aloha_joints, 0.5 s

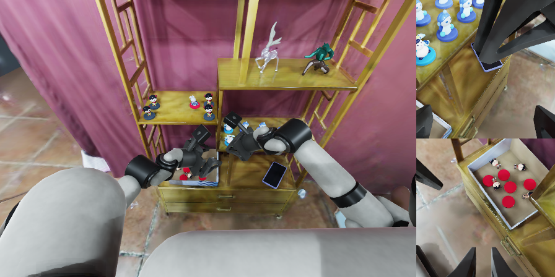R joints -4 32 -25 -134 6 67 -29, 495 -25 433, 41 54 -73, 79 -61 0, 11. L joints 11 46 -15 -136 16 31 -33, 466 34 429, 44 -78 -45, -87 -50 1, 73. Torso joints 545. Base. Camera 60 63 906, 72 -2 -70, -2 -100 1
[0.196, 0.798, -0.255, -2.377, 0.283, 0.533, -0.569, 0.81, -0.076, 0.558, -0.438, -2.346, 0.111, 1.175, -0.503, 0.12, 0.545, 0.000, 0.000, 0.000]

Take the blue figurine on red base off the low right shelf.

[0.173, 0.823, -0.289, -2.370, 0.307, 0.522, -0.544, 0.80, -0.099, 0.563, -0.456, -2.332, 0.148, 1.170, -0.482, 0.14, 0.545, 0.000, 0.000, 0.000]
